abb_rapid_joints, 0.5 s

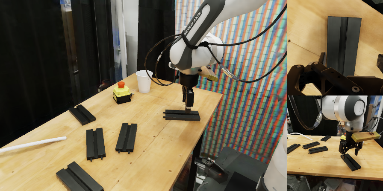R joints -4 2 -24 -145 0 145 -64, 399 -221 57, -3 0 -100, -60 80 2, 88. Camera 66 455 508, 57 -67 -47, -76 -65 0
MoveAbsJ [-4.5,2.2,-24.3,-144.7,-0.3,145.4,-64.4], vmax, fine, tool0;
g_MoveTo 88.2;

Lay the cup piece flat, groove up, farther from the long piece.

MoveAbsJ [-4.7,2.9,-24.3,-144.4,1.1,147.0,-66.0], vmax, fine, tool0;
